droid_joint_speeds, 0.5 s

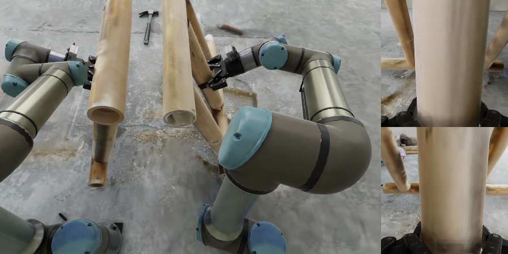R joints 73 -75 92 -75 -36 51, 565 -84 277, -5 87 -49, 100 7 3, 74. L joints 97 -78 102 -113 -151 -87, 548 247 286, 9 -87 -49, -99 -11 0, 77. Camera -18 -43 913, 50 -1 -87, 1 -100 2

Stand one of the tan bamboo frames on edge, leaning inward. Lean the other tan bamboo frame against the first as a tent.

[0.06, 0.01, 0.04, 0.01, 0.08, -0.04, 0.61, -0.05, 0.02, 0.06, -0.11, -0.10, -0.03, 0.58]
